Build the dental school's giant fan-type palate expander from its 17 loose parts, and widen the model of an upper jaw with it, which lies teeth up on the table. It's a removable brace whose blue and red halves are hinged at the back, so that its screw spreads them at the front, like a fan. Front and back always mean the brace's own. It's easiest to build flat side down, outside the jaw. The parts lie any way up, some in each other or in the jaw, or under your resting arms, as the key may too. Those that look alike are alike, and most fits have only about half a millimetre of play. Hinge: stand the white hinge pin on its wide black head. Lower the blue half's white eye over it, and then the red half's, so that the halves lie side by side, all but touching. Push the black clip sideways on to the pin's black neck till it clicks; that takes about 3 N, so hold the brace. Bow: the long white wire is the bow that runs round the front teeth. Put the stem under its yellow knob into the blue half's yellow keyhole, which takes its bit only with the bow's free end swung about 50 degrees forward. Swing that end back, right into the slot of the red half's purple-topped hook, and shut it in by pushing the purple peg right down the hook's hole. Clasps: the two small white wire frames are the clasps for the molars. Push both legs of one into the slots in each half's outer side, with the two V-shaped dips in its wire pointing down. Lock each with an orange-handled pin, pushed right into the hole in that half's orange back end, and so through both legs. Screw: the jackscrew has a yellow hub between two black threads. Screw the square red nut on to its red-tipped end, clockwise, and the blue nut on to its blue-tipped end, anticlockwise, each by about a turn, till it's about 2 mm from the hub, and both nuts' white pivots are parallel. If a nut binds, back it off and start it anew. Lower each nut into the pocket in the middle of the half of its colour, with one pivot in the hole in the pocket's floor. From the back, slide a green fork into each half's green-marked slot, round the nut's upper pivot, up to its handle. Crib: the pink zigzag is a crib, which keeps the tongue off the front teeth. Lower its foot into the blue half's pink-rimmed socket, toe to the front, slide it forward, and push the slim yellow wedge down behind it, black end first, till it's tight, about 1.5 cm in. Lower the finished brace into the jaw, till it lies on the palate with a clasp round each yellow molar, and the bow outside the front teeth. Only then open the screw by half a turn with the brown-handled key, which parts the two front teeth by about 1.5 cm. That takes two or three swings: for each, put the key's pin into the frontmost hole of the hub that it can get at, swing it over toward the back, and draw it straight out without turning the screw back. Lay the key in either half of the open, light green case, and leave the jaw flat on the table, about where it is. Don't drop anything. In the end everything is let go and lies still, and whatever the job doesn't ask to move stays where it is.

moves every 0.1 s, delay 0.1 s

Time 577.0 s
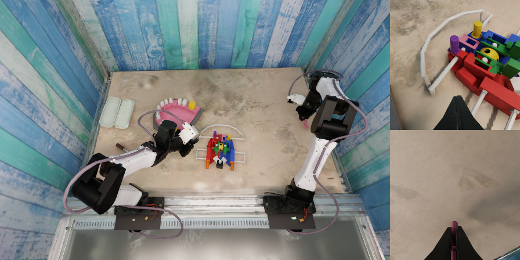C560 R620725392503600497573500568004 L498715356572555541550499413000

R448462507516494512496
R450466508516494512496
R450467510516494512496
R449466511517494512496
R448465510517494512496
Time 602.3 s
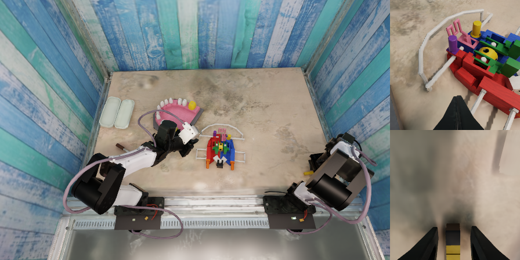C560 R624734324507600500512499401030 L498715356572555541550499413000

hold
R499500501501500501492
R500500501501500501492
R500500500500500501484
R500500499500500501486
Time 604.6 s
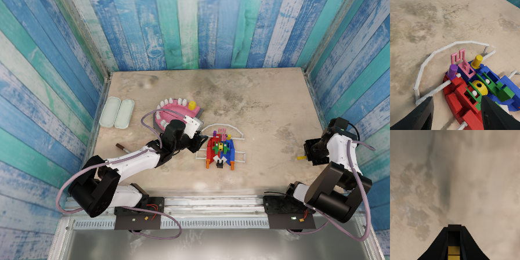C560 R614721339502598517512517402011 L504705358568550553570477432045

R471473533514501505490 L511470509497486488500
R479476527512502503490 L509472509499489490500
R479476527512502504490 L508471510499489488500
R476475529514501505490 L508472509498488487500
R470471536516499506490 L511470509498487485500
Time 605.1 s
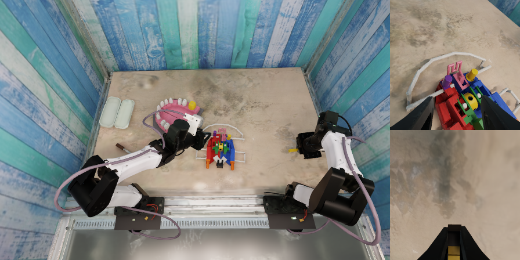C560 R604717346495597525513525404011 L507702359566548557574466443045

R478474531515500504490 L511469509500489487500
R477473532515501505490 L511468510501489486500
R473473532515500507490 L510468510501488485500
R466471537517499509490 L512467510500488484500
R475474531515500507490 L510470510501490486500
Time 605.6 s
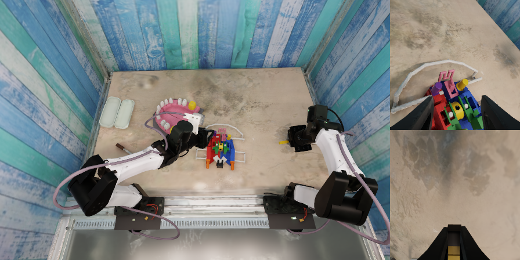C560 R593712355487593534514536408011 L511697359566543562575455452045

R473474531514499508490 L510471511501490486500
R469474532514498509490 L511474510500491486500
R461472536515496511490 L513475508499491486500
R471476530512498509490 L512477509500492488500
R470477529512498510490 L511480509501493490500
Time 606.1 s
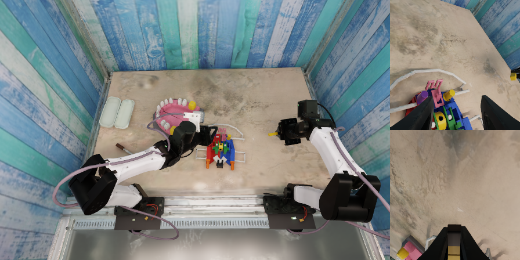C560 R581709362477588542515546412011 L514692360566537565572444459045

R465476529512497512490 L511482510502494491500
R456474531513495514490 L512483510502495492500
R466476527511497511490 L510483509503496493500
R465475527511496512490 L511486512503497494500
R462474527511496513490 L513489514503497495500
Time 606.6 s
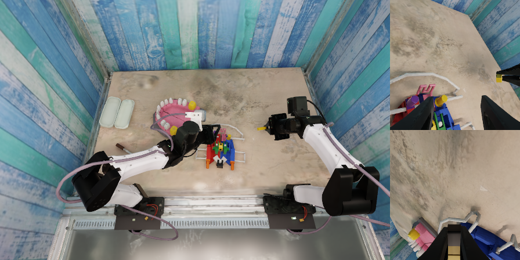C560 R570707368466583545513552415011 L516691361566535567571441461045

R453473528511493515490 L516493517502498496500
R464475524510495513490 L513491514502498496500
R462474523510495514490 L509487510503498496500
R458473522509494515490 L507485507503498495500
R449473522509491516490 L506485506503498495500
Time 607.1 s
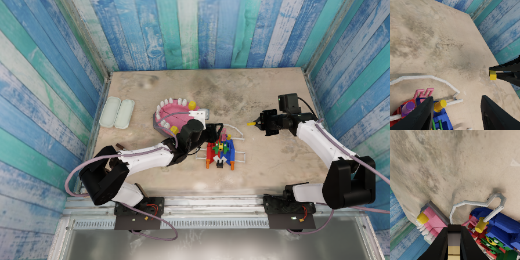C560 R557705372452576544512556418011 L519693363565536566571441462045

R450474521508491516490 L506485506503498496500
R455475519508492515490 L505486506503498496500
R461475517507493513490 L504488506503498497500
R466476515507494512490 L501494505502498498500
R470476513507495511490 L500499502
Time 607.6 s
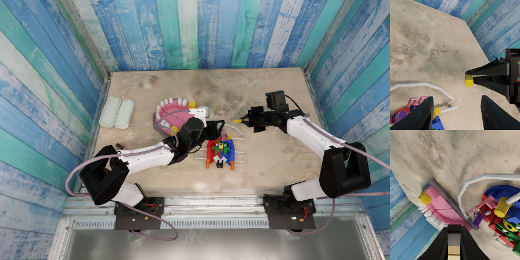C560 R543704375440569539513557419011 L520690365566532568569439461045

R477478511507496509490
R479479510506496508490
R480480510506497507490
R479480509505496507490
R479481509505496507490
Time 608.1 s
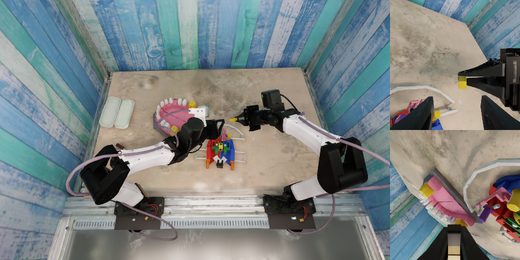C560 R539704376435567537513558419011 L520689365565531569570439462045

R480481509505496507490
R481481509505496507490
R483481508506497506490
R486480508506498505490
R487480507506498505490
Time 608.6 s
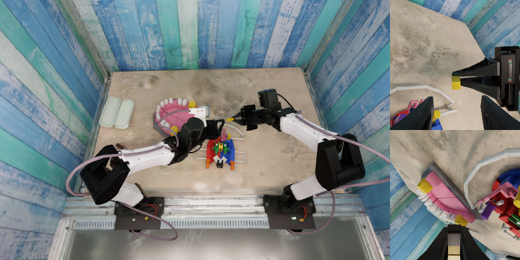C560 R536704376433565535513557419011 L520689365565531569570439462045

R489481507506498505490
R489481508506498505490
R489481508506498505490
R491483507505498504490
R494489504503499503490
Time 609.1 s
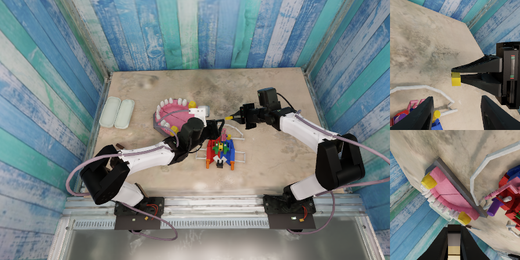C560 R534701378431562537512561421011 L520689365565531569570439462045

R497495501
hold
hold
hold
hold
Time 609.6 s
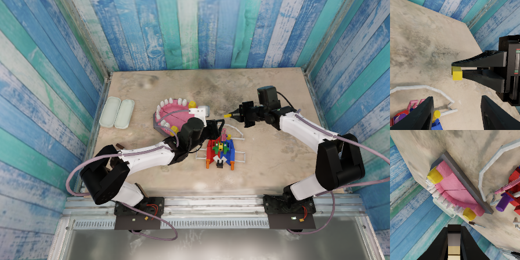C560 R533699378430560537511562422011 L520689365565531569570439462045

L506503508500499501485
L512504515500498501485
L511502515500498501491
L512498515
L511494514502499498500
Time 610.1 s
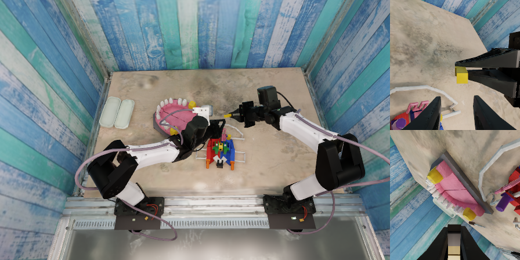C560 R533699378430560537511562422011 L523693368564535569571440463030

L510495513
L508497512
L508497511
L509495511
L507495510
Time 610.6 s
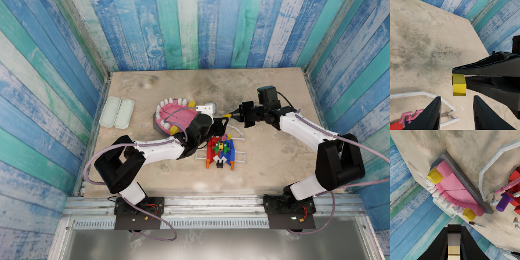C560 R533699378430560537511562422011 L527694371564535569572440463030

L506495509
L506496510
L507497511501500499500
L505497510
L503496508501500499470
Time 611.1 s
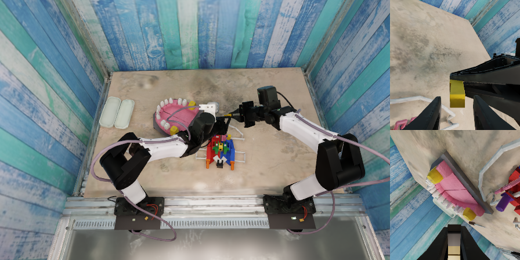C560 R533699378430560537511562422011 L529695373564534569571440463030

L501496506501500499470
L501496505501500499489
L501495505501501499490
L501495505501501499490
L501495505501501499490
L501495504
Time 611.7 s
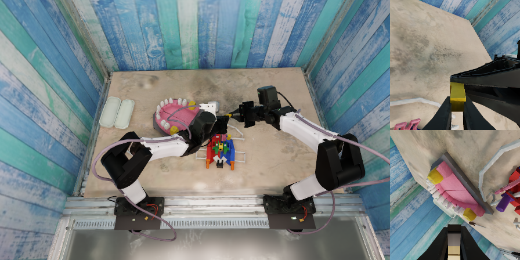C560 R533699379430561538511561422011 L529695374564535568571440463011

L501495503
L501495503
L500496502
R499501498 L500496502
R499501498 L500496502
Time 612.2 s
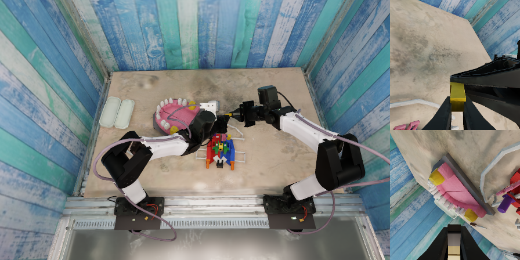C560 R533699379430560539511562422011 L529694374565534568571440462011

R499501498 L500496501
R499501497 L500496501
R499501497 L500497501
R499501497 L500497501
R499501498 L500497501
R499501498 L500497501
R499501498 L500497501
R500501498 L500497501
R500501498 L500497501
R499501498 L500497501
R500502498 L500497501
R500502497 L500498501
R500502497 L500498501
R500502497 L500498501
R499502498
R499501498
R499501498
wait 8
R499501499500499500514
R499501499500499500512
R499501499500500500510
L500501498
L500502498
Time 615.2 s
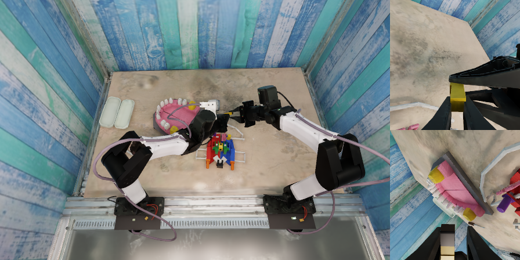C560 R533699379430560538513563423023 L529694375564534569571440463011

L500502498
L500501498
L500502498
L500502499
hold
R507499496499501499500
R514496493498500499500 L500502499
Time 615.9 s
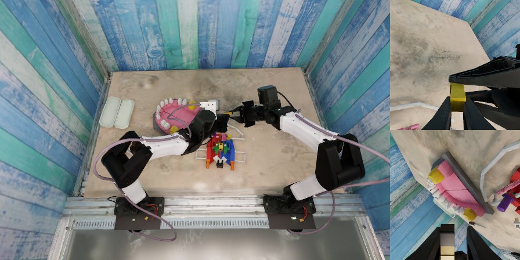C560 R533699379430560538512562423023 L529694375564534569571440463011

R518492489 L500502499
R522489486498499499500 L499502499
R527485483499499498500 L497504501
R531482480500498497500 L493508503498497502490
R528484482502497495537 L491509505498496503490
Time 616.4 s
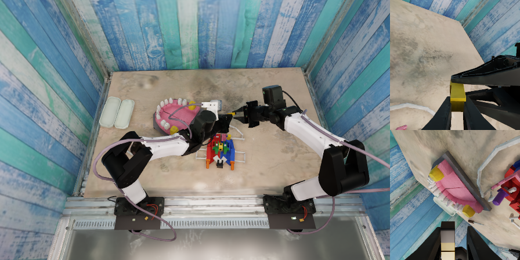C560 R538695375430561538513562423023 L532691373569530566567438458011

R526489487504497493537 L490509506498495504490
R521493493510496489519 L495515499498501510490
R520494499515495486500 L504521487497508515490
R520495500520494483500 L508523484498514522490
R522500502522493480500 L509523484498517526490
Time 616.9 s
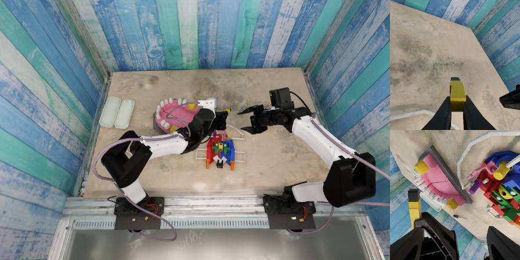C560 R542694366432566532526562426059 L528693378561534571575445462011

R523505502522493478500 L511522484498519527490
R523506503523493477500 L510524482497521528490
R524505503523493477500 L509529481496522529490
R524503504524493477500 L507533479495523530490
R524501505524493478500 L506534477494524529490
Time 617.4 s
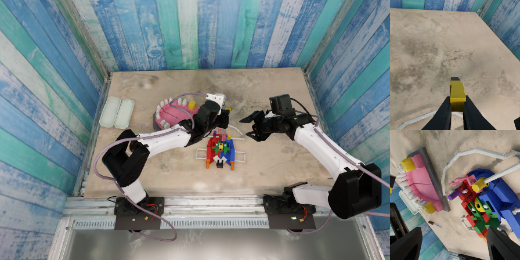C560 R546699361442573535549566444059 L530692379558547566581469450011

R523501506524493478500 L505533476493524528490
R522501506524494478500 L504531475493525527490
R521501506525494478500 L504529475493526526490
R520500507525494479500 L502529473492527525490
R519497510526494479500 L501529472491527525490
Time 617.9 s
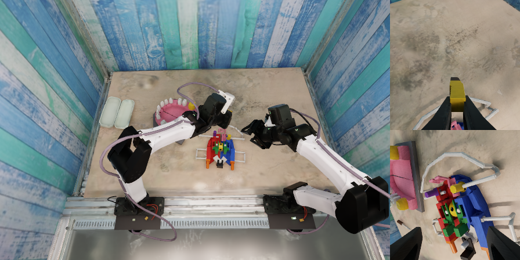C560 R550704353452578540572561467059 L531694378554563555574494433011

R517495513527495480500 L500529471490527524490
R514493515529495481500 L500529470490528524490
R512492516530496481500 L498528468489528523490
R510489518530496482500 L497528467488529522490
R507487519531497483500 L495527466487529521490
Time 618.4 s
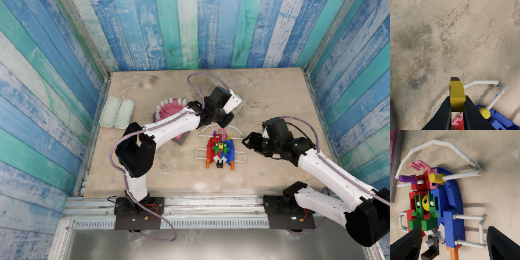C560 R551710347460579546586550489059 L531696377549575545559509420011

R505486520531498484500 L495526465486529520490
R502485519531499484500 L494526463485529520490
R499482520531499485500 L493525461484530519490
R496480520532500487500 L491525460484530518490
R494479520532501488500 L489524459483530517490
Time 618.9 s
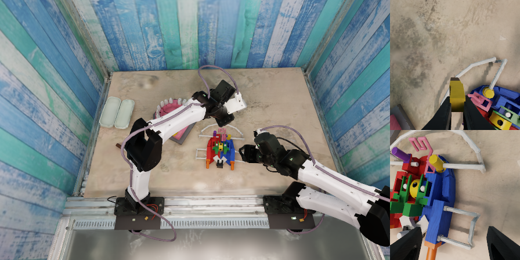C560 R548714342466575556594531515059 L531698375542585531533517407011

R491478519532501489500 L489523459482530516490
R488477519532502490500 L490521458481530515490
R485479517530502491500 L491522460481528513490
R483481515529502493500 L492524461481526512490
R490479519524505497500 L493522463482520509490
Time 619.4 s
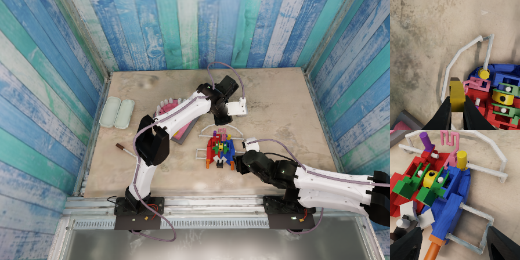C560 R540716338468566568593509536059 L530701373535592517505516401011

R494483519519507500500 L495524466483515506490
R496484519516507502500 L496524468484512504490
R496491516513506501500 L498524470485509503490
R497491514511506501500 L499525471485508503490
R498485517511507503500 L498528470485506503490
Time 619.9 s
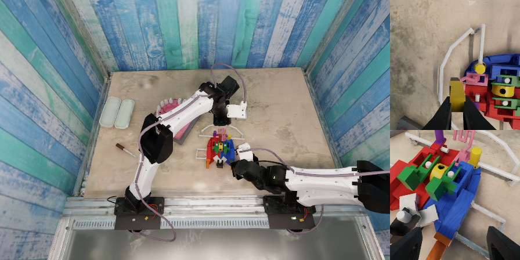C560 R538720336470563571592499540059 L529703372533594512495515401011

R499481518511507505500 L497529470484506503490
R500480519511508506500 L497530470484505503490
R500481519511508505500 L498529470485505502490
R501481518510508505500 L498529470485504502490
R501481518510508505500 L497529470484504502490
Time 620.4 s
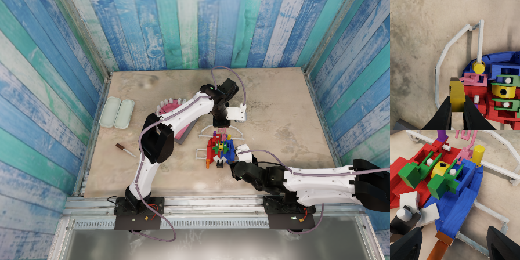C560 R538720337470562573592499540059 L529708371531594511494513401011

R501483516509507504500 L498523471485504502490
R500485513507505504500 L499520472485504501490
R500489510505504503500 L498519471485504502490
R500493507503503502500 L498520471485504502490
R499496503 L498520471485504502490
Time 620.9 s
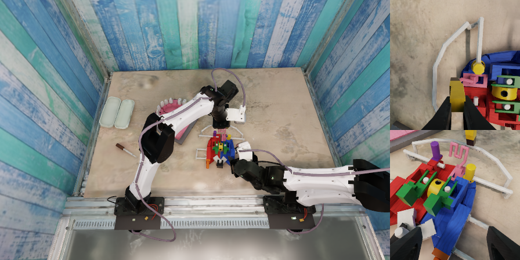C560 R537716340471555578594499535059 L529709371532594511494513401011

R499498501 L498520471485504502490
L498518473486504502490
L498512476488503502490
L499505481492503501490
L499500487495502500490
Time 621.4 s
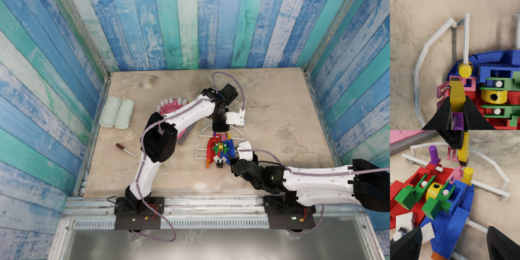C560 R538716341472555579594498534059 L528714367531595501493503400011

L499499493
L500498496
L500497499
L500497500
L500497500
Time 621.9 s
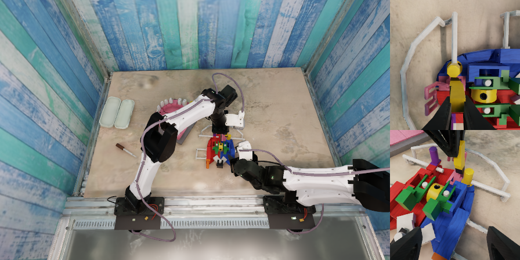C560 R537715341472554579594499534059 L528714365531595497492500400011

L500497501
L500497501
L500497501
L500497501
L500497501
L500497501
L500497501
L499498502
L498499502502499500490
L497500502
L496500502
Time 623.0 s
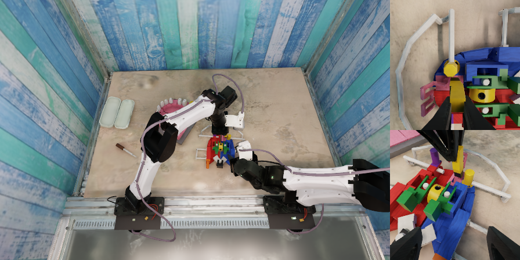C560 R537715341472554579594499534059 L527716363529596495491498400011

L498499504503499499490
L501499506504499498490
L503499508504499498490
L502501508504499498490
L502499508504499498490
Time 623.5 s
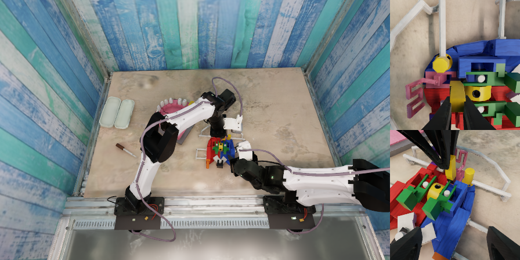C560 R537716341472555579594499535059 L526719362528596494491496400011

L502499507504499498490
L502497507504499498490
L502496507504499498490
L502497507503499499490
L503497507503499499490
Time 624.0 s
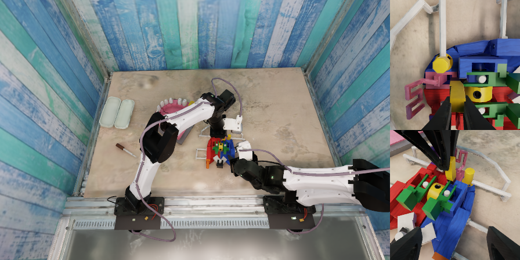C560 R537716341472555579594499535059 L526719362528596494491497400011

L503496507503499499490
L502497507503499499490
L502497506
L501497504
L501497502
L501497501
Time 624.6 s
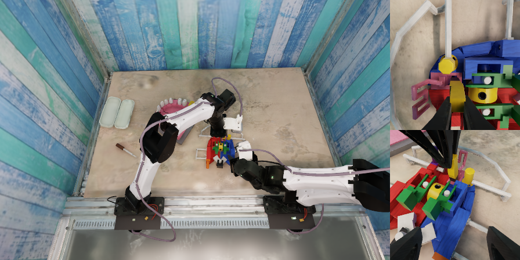C560 R537716341472555579594499535059 L526719363528596497492499400011

L501497501
L501497501
L501497501
L502497501
L501497501
L501498500
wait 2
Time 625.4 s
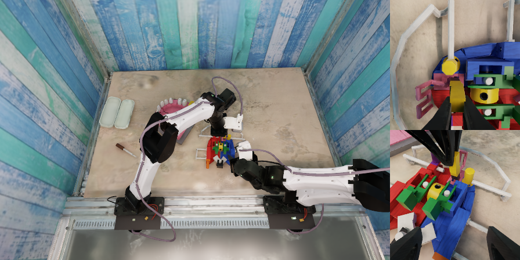C560 R537716341472555579594499535059 L527718364529596498492500400011

hold
L500502500
L501503500500500499490
L500504501
L500505501
L499506499499501501490
L498507498
L498507498
L498508497499501502490
L498508497499501503490
L499509497499501504490
L499510498499500504490
L500510498499500504490
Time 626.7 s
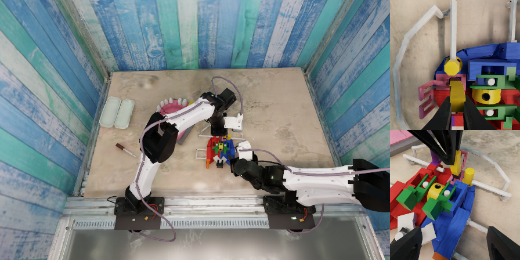C560 R537716341472555579594499535059 L527718365529596499492502400011

L499512497498501503490
L499513497498501503490
L498513497498500503490
L498513497498500503490
L497513496497500504490
L497513496497500504490
L498513496497500503490
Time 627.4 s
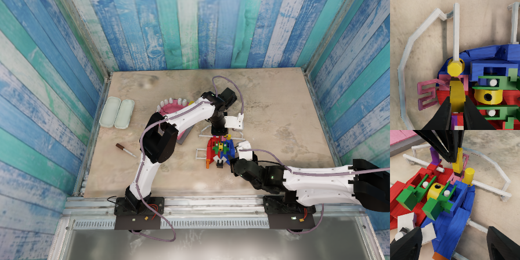C560 R537716341472555579594499535059 L527718365529596500491503400011

L498511497498500503490
L498509499
L498507500
L498505501
L499504501
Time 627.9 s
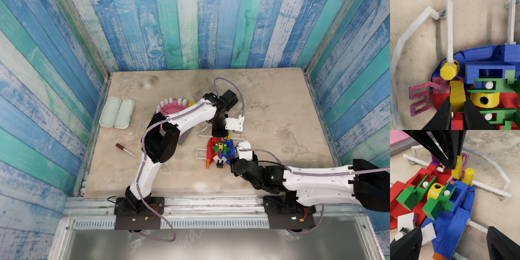C560 R537716341472555579594499535059 L527719364528596498491501400011

L499504501
L499504501
L499504500
L499504500
L499504500
L499504499
L499504499
L499504499
L499504499
L499503499499500500490
L499501500500500499490
L499501500
L498500501500500498490
L498501502
L498501502
L497501503500500497490
L497501503500500497490
L497501503500500497490
L497501504
L497501503
L497501503
L497501503
